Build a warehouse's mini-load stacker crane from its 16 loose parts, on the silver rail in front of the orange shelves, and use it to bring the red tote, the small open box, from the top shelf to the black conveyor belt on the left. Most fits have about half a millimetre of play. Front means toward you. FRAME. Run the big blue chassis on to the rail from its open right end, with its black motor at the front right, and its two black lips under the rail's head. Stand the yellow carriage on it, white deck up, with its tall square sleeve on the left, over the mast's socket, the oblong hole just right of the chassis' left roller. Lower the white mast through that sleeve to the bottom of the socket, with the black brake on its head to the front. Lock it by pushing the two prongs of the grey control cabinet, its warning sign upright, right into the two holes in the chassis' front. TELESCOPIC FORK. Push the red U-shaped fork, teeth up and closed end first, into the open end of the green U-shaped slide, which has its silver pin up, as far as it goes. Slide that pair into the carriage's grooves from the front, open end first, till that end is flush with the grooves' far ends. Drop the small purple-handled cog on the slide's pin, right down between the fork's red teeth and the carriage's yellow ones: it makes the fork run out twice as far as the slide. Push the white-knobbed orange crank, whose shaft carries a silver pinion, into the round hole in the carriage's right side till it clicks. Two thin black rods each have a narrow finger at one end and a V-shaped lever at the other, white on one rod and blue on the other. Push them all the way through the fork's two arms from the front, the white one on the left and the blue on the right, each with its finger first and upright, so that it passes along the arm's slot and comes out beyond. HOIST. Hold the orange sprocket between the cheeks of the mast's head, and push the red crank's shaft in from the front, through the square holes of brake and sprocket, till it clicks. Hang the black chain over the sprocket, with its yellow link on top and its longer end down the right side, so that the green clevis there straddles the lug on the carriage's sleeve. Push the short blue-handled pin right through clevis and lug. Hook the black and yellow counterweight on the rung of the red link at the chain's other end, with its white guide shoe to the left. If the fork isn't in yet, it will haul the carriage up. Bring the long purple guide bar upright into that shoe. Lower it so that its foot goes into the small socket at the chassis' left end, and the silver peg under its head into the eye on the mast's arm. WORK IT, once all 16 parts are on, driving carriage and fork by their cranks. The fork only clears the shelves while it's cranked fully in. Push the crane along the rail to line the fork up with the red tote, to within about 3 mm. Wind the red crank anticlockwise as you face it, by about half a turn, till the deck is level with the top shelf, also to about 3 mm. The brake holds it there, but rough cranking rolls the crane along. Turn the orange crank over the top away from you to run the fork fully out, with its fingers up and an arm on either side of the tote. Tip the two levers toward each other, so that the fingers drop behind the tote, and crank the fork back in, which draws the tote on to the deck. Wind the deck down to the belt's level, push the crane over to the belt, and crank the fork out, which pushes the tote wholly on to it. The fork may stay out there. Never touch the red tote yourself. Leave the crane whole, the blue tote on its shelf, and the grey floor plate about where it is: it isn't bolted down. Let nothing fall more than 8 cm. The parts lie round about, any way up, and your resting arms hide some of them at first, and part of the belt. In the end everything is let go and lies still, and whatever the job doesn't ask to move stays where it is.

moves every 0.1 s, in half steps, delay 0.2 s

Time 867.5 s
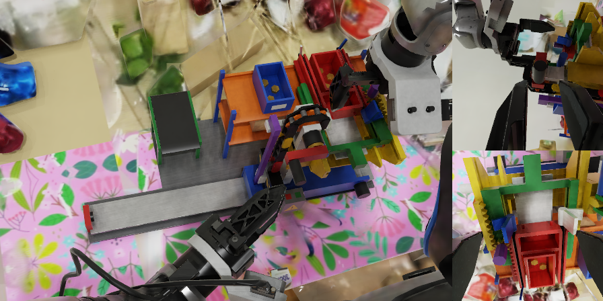C563 R559635335497600498401497487078e598580315 L530630305571487569513599505026e472603258

R485486505502500505500
R485486507504500506500
R485486505504498506500
R485486505504498506500
R485486505502498505500
R485486505502500505500
R485486507502500505500
R485486505504500506500
R485486505504500506500
R485486505504498506500
